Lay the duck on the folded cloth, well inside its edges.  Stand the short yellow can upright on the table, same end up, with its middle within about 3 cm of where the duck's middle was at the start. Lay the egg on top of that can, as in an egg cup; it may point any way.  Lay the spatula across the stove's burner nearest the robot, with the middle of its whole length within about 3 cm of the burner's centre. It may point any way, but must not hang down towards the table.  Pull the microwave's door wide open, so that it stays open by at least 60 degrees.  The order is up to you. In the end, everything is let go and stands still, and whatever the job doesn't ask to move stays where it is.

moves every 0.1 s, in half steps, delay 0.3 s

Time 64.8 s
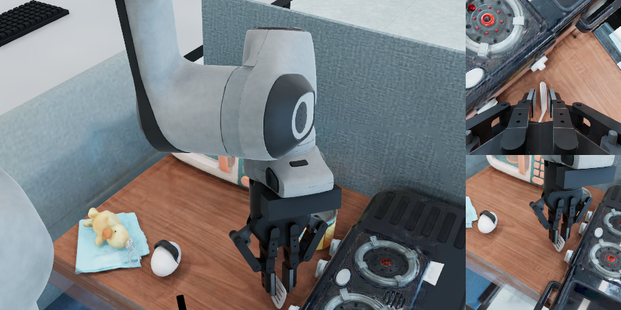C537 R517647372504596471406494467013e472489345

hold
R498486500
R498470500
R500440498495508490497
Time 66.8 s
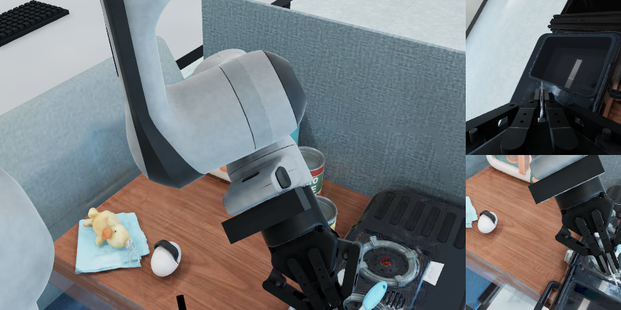C537 R533633345543564437418557502003e469488342

hold
hold
hold
hold
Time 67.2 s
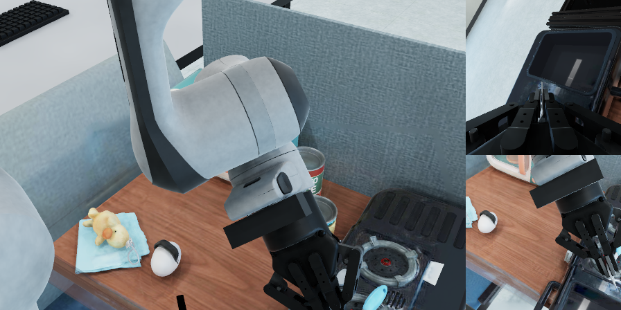C537 R534634345543565437418557502003e471489344

R502502500500500500525
R502504500500500500525
R498500502500500500523
R494496506500500500514
R487486513500500500505
R479478516
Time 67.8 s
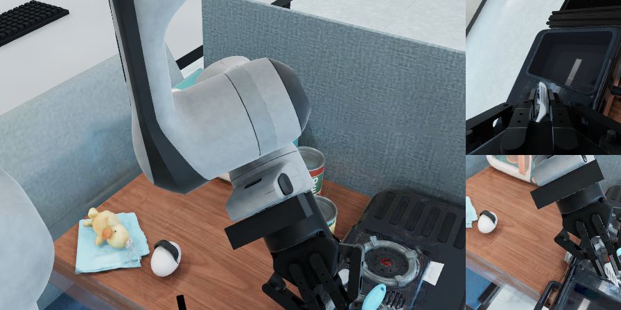C537 R534635345543565437418557502019e471489344

R473472518
R471472518
R475472518
R479468516
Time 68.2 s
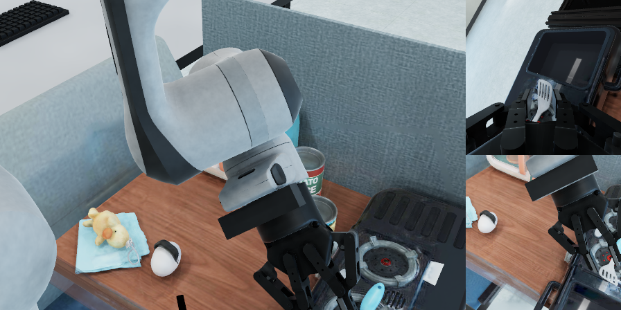C537 R532633347543565437418557502028e469488343

R486480507
R492492501
R498500496
hold
